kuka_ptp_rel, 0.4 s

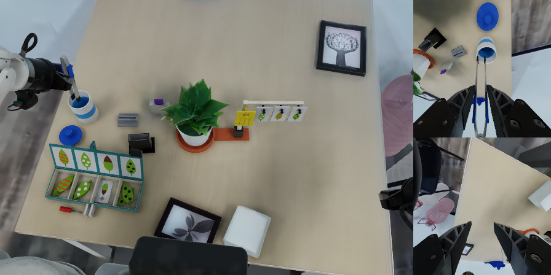R joints -63 35 43 -121 -88 -39 -19, 310 -400 217, 32 12 -94, -34 94 1, 43. L joints -4 -12 9 -86 104 -50 19, 516 402 213, 52 -19 -83, 32 95 -1, 22. Camera 20 -25 988, 43 6 -90, 13 -99 0

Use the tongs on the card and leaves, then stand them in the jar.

R: GRIP(42.3)
L: PTP_REL {A1 0.72, A2 -1.39, A3 -0.26, A4 1.26, A5 -1.99, A6 0.94, A7 -3.16}
L: GRIP(20.6)
